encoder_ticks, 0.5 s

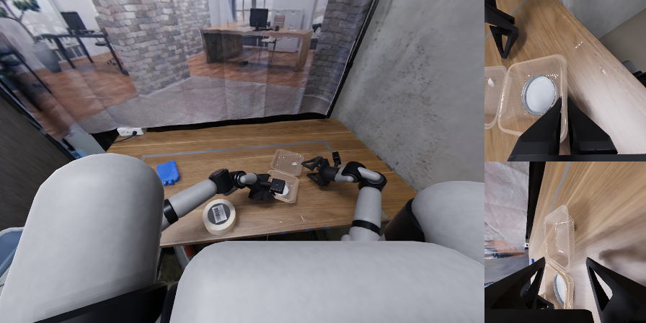R joints 8 5 31 -107 82 78 19, 523 -232 59, 66 55 -51, -21 -52 -83, 70. L joints -13 39 -47 -119 -22 10 -58, 397 -64 40, -4 -68 -73, -89 37 -29, 8. Torso joints 708. Base. Camera 66 59 574, 70 0 -71, 0 -100 0
2143,2109,2404,825,2980,2936,2262,70,1901,2495,1516,699,1794,2162,1393,8,708,0,0,2048

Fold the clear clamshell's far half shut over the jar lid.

2108,2086,2369,889,2915,2883,2210,70,1900,2501,1517,698,1796,2163,1390,0,708,0,0,2048
